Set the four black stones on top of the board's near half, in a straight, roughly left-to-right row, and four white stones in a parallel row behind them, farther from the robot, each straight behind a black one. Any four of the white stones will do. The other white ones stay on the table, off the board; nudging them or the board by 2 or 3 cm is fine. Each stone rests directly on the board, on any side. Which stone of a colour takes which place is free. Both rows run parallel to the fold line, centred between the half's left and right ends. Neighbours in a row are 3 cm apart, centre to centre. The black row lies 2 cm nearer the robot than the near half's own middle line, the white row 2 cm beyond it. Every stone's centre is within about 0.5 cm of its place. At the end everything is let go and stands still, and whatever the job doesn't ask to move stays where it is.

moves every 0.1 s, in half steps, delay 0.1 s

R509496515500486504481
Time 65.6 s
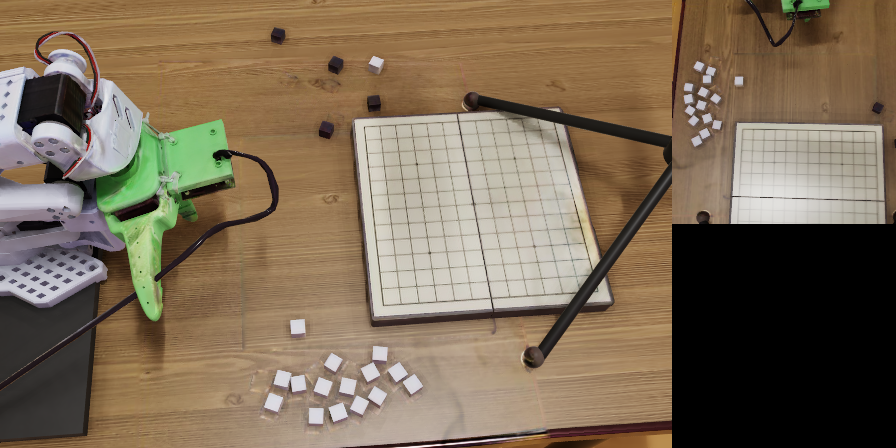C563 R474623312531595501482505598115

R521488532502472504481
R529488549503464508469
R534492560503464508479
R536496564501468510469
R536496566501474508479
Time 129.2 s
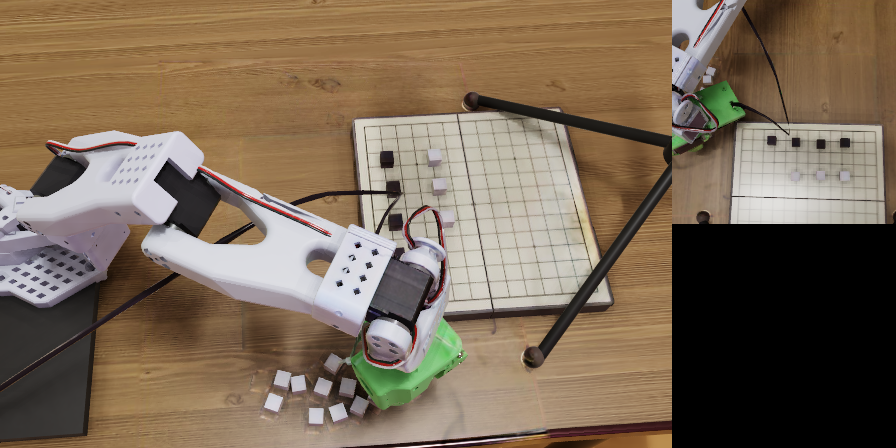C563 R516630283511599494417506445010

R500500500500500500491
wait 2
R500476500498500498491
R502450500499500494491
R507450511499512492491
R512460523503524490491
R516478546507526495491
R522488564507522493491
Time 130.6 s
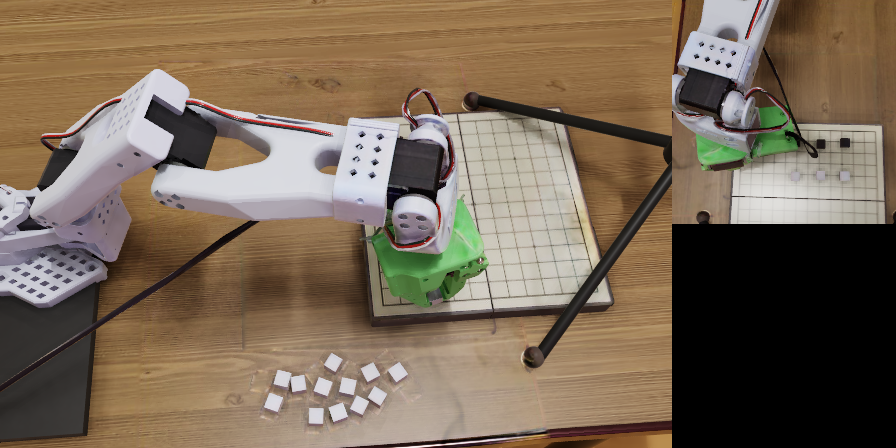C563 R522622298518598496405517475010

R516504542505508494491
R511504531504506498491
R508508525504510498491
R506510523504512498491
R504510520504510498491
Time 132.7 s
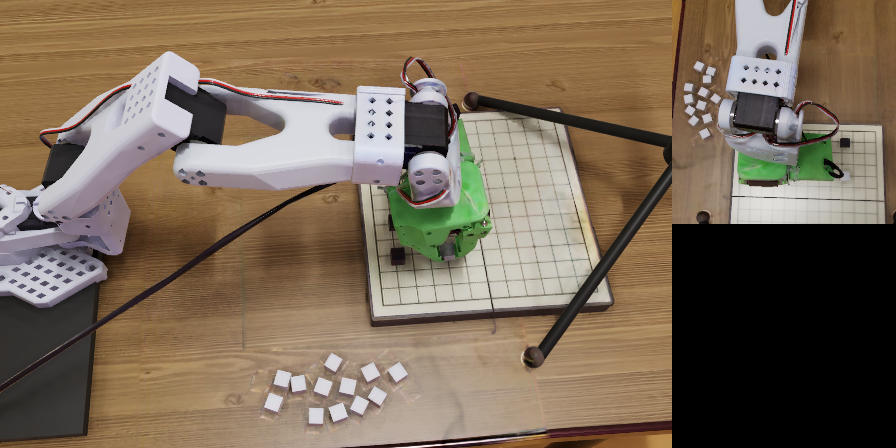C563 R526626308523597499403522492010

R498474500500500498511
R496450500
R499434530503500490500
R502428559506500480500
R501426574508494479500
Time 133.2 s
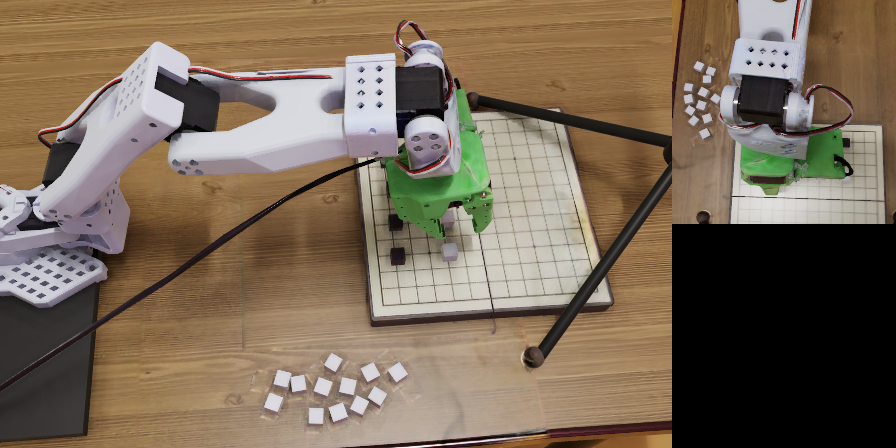C563 R526617312527596500404527494022

R499426574510494479500
R498456542507496487500
R499484512503498494500
hold
hold
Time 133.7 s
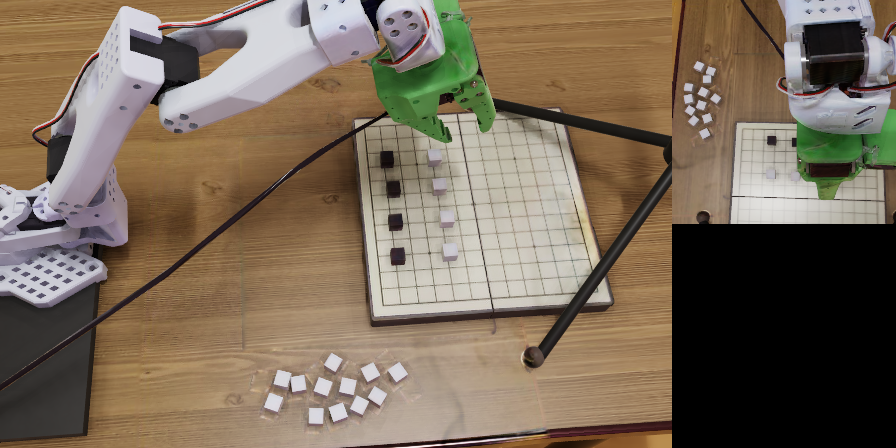C563 R526606324537593506408537492022

R498498496
R500498496
hold
hold
hold
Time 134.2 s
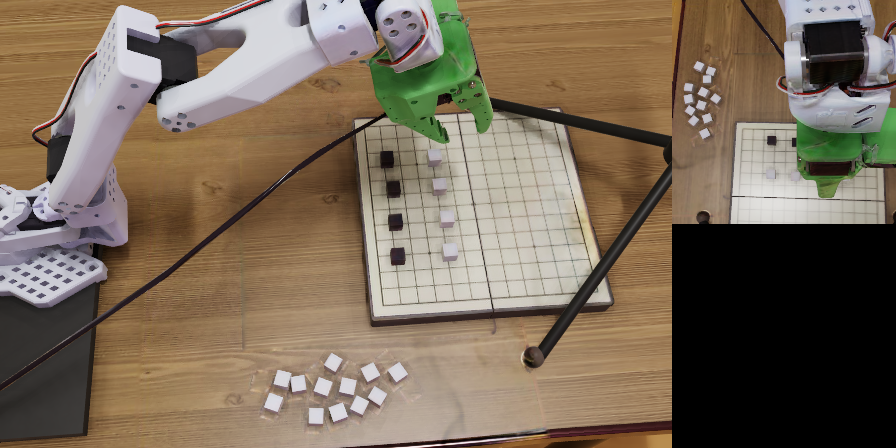C563 R525606324536593506407537492022

hold
hold
hold
hold
hold
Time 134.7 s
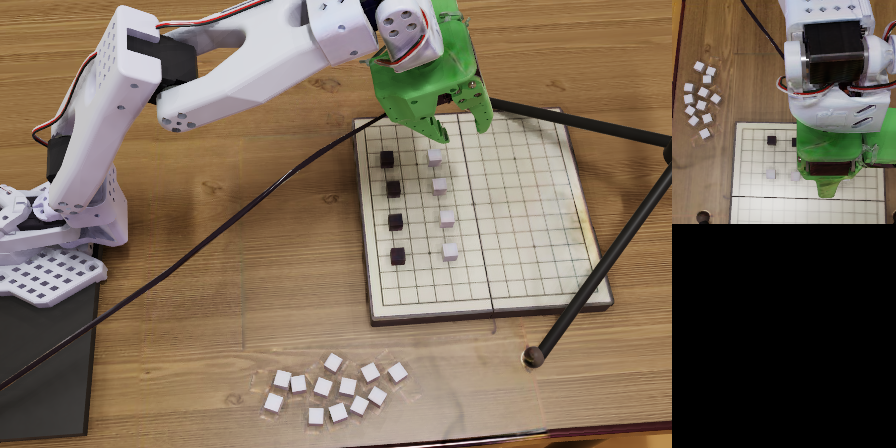C563 R525606324536593506407537492022

hold
hold
hold
hold
hold
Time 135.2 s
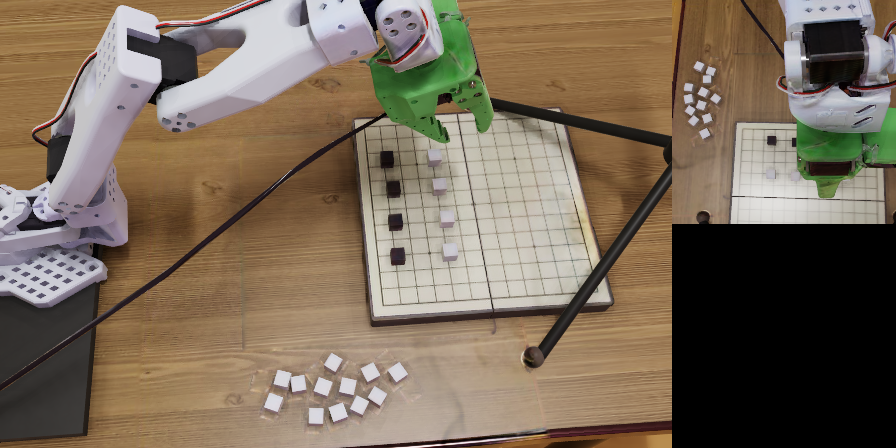C563 R525606324536593506407537492022

hold
hold
hold
hold
hold
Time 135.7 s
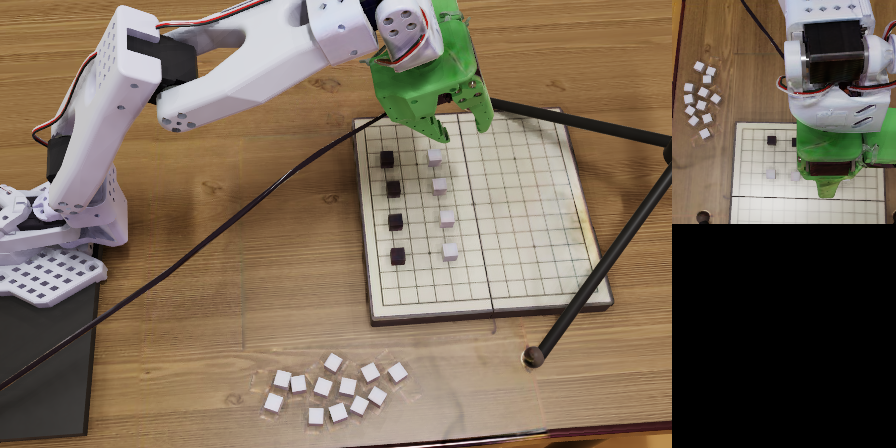C563 R525606324536593506407537492022

done
